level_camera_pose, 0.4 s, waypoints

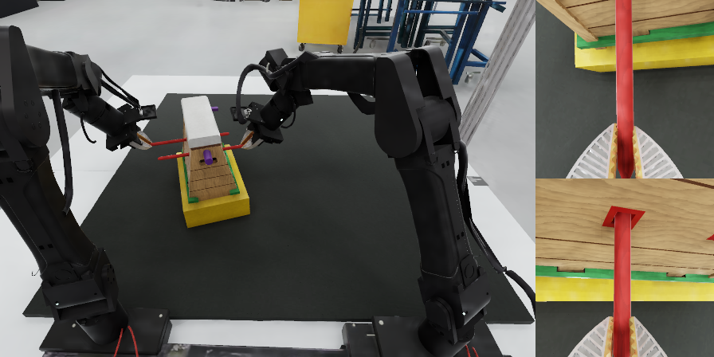R -53 402 606, -61 79 12, -28 -35 89, 7. L -301 400 602, 37 83 42, 26 34 -90, 7. Camera 563, 0 65 76, 100 0 0
R487600401439579512472465589007 L425600400537583542526534410007

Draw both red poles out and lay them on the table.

R490600402446583515474467591005 L425601400535584541526533409005
